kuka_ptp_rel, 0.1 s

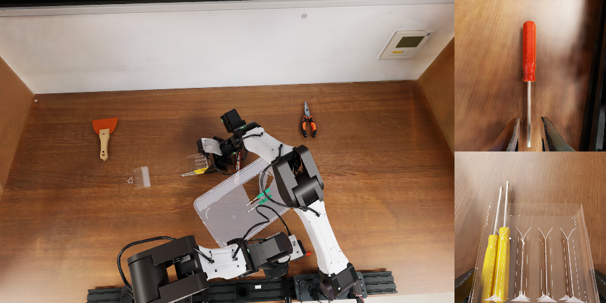R joints 28 146 112 -37 -47 -66, 420 103 15, -15 75 -65, 98 19 -1, 75. L joints -75 100 41 6 9 -4, 78 -130 23, -1 -60 -80, -95 -24 19, 17. Camera -1 55 940, 45 -3 -89, -5 -100 1

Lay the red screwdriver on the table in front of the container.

R: GRIP(60.5)
L: PTP_REL {A1 0.16, A2 -2.19, A3 0.86, A4 -2.46, A5 -0.58, A6 -0.79}
L: GRIP(17.7)
